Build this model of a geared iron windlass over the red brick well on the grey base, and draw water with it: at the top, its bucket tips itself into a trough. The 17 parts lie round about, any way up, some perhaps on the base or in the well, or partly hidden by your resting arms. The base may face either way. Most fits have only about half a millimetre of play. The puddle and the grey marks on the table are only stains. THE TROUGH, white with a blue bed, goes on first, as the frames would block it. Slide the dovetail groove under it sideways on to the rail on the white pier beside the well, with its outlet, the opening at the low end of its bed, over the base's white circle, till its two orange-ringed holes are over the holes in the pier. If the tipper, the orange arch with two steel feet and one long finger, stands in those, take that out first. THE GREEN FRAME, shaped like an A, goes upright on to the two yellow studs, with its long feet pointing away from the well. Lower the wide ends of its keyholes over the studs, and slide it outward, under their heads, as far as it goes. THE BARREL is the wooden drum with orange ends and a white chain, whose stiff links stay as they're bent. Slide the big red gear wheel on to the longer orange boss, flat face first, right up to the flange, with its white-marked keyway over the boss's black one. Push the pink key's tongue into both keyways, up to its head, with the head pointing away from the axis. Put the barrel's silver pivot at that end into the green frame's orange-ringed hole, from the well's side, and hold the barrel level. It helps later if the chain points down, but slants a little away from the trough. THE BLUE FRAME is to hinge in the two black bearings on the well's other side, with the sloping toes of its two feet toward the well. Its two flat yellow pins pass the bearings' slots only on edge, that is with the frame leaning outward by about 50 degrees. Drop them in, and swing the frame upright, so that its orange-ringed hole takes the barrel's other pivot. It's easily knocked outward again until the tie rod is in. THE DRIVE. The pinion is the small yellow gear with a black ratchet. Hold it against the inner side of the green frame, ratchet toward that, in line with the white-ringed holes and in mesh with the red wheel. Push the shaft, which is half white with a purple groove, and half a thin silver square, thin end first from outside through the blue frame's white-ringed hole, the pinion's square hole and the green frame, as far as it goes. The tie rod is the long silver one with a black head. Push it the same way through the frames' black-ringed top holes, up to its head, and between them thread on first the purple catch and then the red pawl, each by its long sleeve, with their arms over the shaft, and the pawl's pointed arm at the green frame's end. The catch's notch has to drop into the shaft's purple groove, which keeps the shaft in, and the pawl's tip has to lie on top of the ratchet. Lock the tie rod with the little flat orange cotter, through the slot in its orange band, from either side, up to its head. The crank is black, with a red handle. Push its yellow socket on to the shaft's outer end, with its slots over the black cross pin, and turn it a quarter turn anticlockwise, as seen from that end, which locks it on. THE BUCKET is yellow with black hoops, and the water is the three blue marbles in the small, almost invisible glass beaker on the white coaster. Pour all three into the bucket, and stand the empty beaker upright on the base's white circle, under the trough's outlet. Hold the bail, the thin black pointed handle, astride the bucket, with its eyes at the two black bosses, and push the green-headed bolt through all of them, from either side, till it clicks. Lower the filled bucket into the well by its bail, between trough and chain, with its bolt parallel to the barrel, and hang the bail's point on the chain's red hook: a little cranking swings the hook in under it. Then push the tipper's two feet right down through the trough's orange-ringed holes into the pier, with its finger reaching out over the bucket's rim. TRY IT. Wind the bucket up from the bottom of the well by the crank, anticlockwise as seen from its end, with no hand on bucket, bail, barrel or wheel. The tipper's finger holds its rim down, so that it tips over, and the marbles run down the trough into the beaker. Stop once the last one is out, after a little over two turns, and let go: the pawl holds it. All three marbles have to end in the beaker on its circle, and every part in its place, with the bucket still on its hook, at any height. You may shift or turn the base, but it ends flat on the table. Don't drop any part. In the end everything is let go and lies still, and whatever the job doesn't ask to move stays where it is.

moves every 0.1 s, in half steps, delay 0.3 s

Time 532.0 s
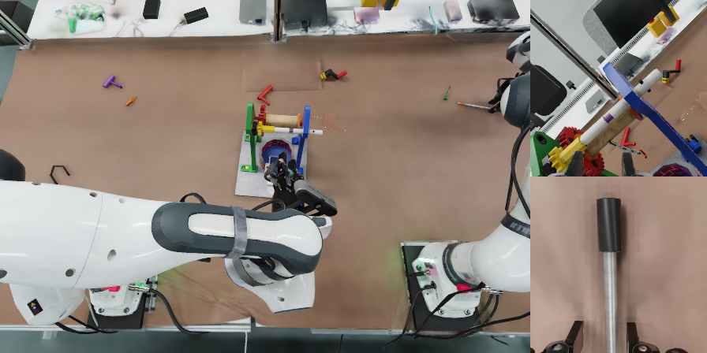C571 R719731398496600501474500403036e646610323 L511658315502530595571566477031e410571256

R497500493
R497500493
R497500493
R497502493
R497502493
R497502493498500499464
R498502492498500499464
R500500493498500499465
R500500493498500499481
R500500493498500499490
R500500493498500499490
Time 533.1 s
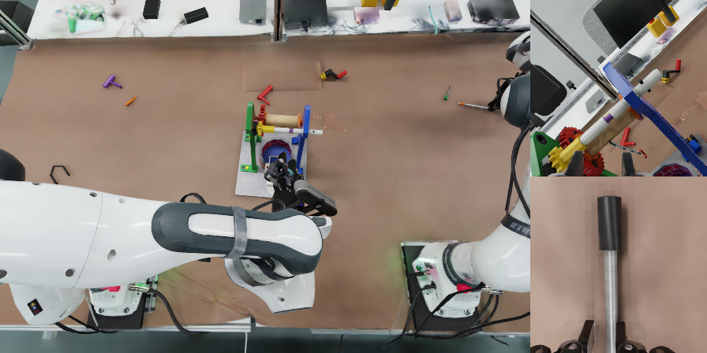C571 R719731398496600501474500403014e646609323 L511658315502530595571566477031e410571256

R500500493498500499490
R498500492
R500500493
R500500493
R499500494
R499500494
R499500494
R499500494
R499500494
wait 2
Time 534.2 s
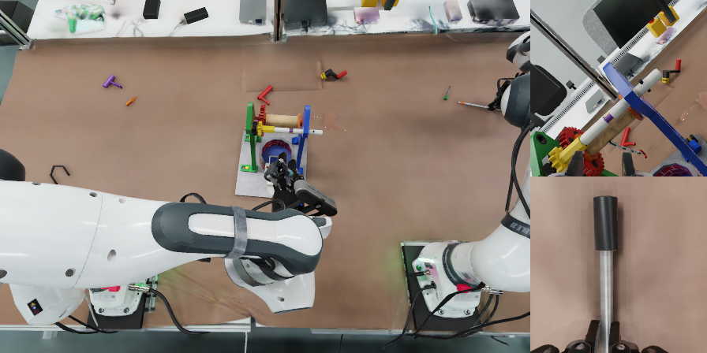C571 R719731398496600501474500403009e646609323 L511658315502530595571566477031e410571256

hold
hold
hold
hold
